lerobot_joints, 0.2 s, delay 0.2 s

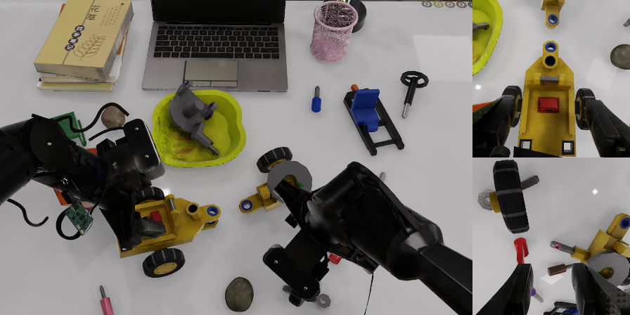R joints 29 89 -59 -14 45 -96, 302 -158 97, 30 -3 -95, 65 74 19, 35. L joints -21 104 -75 -27 54 62, 338 85 119, 16 -45 -88, -95 -33 0, 63. Camera 6 -37 726, 56 -1 -83, -1 -100 0
{"right_j1.pos": 28.8, "right_j2.pos": 88.8, "right_j3.pos": -59.1, "right_j4.pos": -13.9, "right_j5.pos": 45.4, "right_j6.pos": -95.6, "right_grip.pos": 39, "left_j1.pos": -21.1, "left_j2.pos": 103.5, "left_j3.pos": -74.8, "left_j4.pos": -26.6, "left_j5.pos": 54.2, "left_j6.pos": 61.7, "left_grip.pos": 71}

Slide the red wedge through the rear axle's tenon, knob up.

{"right_j1.pos": 27.4, "right_j2.pos": 90.5, "right_j3.pos": -58.8, "right_j4.pos": -16.3, "right_j5.pos": 51.1, "right_j6.pos": -99.2, "right_grip.pos": 38, "left_j1.pos": -21.1, "left_j2.pos": 103.5, "left_j3.pos": -74.8, "left_j4.pos": -26.6, "left_j5.pos": 54.2, "left_j6.pos": 61.7, "left_grip.pos": 70}
